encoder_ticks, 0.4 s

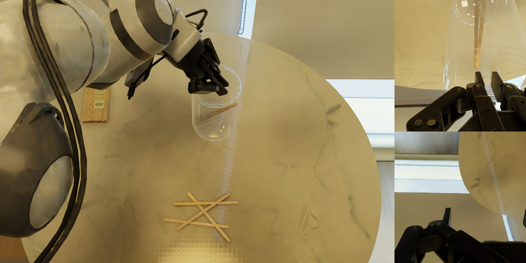R joints -5 -63 -7 -162 -2 126 -10, 342 -362 376, 45 1 -89, -1 100 1, 88. L joints -25 28 4 -103 -50 127 108, 583 -49 148, -9 -58 -81, 99 -16 0, 17. Camera -3 -2 958, 51 0 -86, 0 -100 0
1996,1326,1973,210,2023,3476,1936,88,1762,2367,2092,871,1484,3498,3281,17

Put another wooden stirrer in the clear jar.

1996,1326,1973,210,2023,3476,1936,88,1764,2349,2091,862,1488,3492,3275,17
